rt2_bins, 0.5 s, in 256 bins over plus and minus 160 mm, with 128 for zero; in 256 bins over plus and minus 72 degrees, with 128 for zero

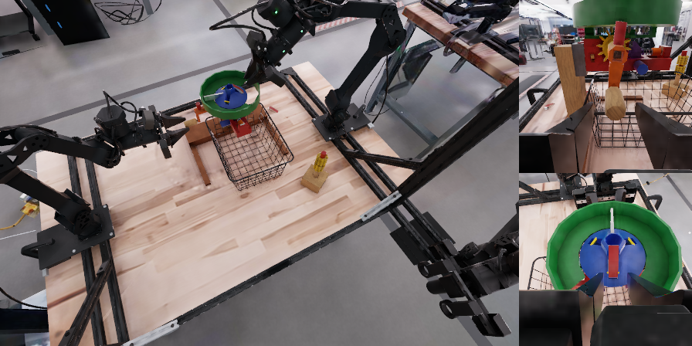R 77 -136 306, 14 68 -72, 98 -19 2, 20. L 119 76 179, -4 -100 -9, -100 5 -2, 38. Camera -445 102 774, 44 -23 -87, -46 -89 1

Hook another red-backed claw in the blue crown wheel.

0 128 128 128 128 128 128 192 127 119 128 128 128 128 135
